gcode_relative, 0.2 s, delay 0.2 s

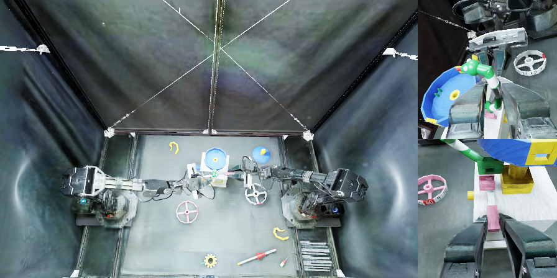R 140 -91 144, 10 90 -43, 99 -11 -1, 13. L 97 -7 240, 31 -92 -23, -90 -21 -37, 10. Camera -230 48 1236, 46 -3 -89, 0 -100 3

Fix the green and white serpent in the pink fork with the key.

T1 G91 G1 X0.0 Y0.0 Z0.0 A0.0 B0.0 C0.0 S0.5
T2 G91 G1 X-0.1 Y0.2 Z0.7 A0.0 B0.0 C0.0 S0.0
